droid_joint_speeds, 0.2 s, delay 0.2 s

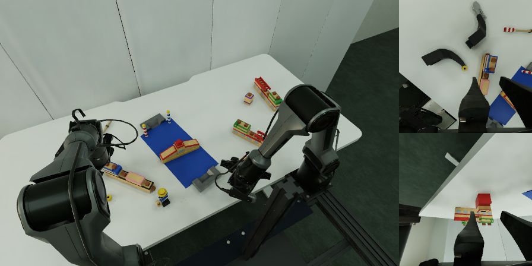R joints 84 113 -42 -38 64 -20, 137 -155 65, 46 -52 -72, 74 67 -1, 57. L joints -9 88 -52 10 46 -64, 308 289 155, 22 9 -97, 74 -66 11, 50. Camera -179 207 804, 55 -30 -78, -48 -88 0

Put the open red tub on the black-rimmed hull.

[-0.03, 0.02, 0.02, -0.03, -0.05, 0.02, 0.42, 0.00, 0.00, 0.00, 0.00, 0.00, 0.00, 0.50]
